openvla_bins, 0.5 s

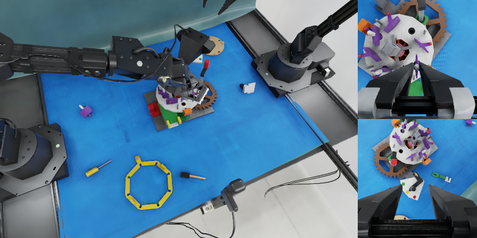R 95 -307 541, -41 74 54, -90 -41 -11, 38. L 18 -90 595, 23 5 97, 84 50 -23, 7. Camera 646, 2 -46 -89

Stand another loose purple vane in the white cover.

166 102 138 161 150 187 158 128 134 140 128 128 128 0
